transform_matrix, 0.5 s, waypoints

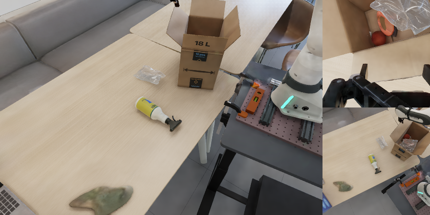R 627 -159 403, -16 -28 -95, -7 96 -28, 84. Camera 161 834 848, 33 -57 -75, -86 -51 1
matrix: -0.985 -0.069 -0.158 0.627 -0.021 0.958 -0.285 -0.159 0.171 -0.277 -0.946 0.403; gripper: 0.084

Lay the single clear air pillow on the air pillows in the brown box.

matrix: -0.960 0.151 -0.235 0.717 0.207 0.950 -0.236 -0.043 0.187 -0.275 -0.943 0.324
